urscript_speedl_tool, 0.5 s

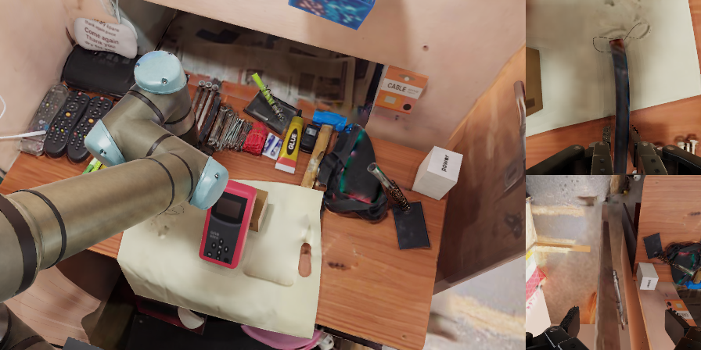R 429 475 111, 13 87 47, -96 -1 29, 87. L -163 876 432, 0 100 -1, -94 0 35, 21. Camera 909, 0 91 41, 100 0 0

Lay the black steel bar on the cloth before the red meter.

speedl(in_tool([0.000, 0.000, 0.000, 0.00, 0.00, 0.00]), a=5) # right
rq_move(2) # right
speedl(in_tool([-0.001, 0.000, -0.040, 0.00, 0.00, 0.00]), a=5) # left
rq_move(255) # left
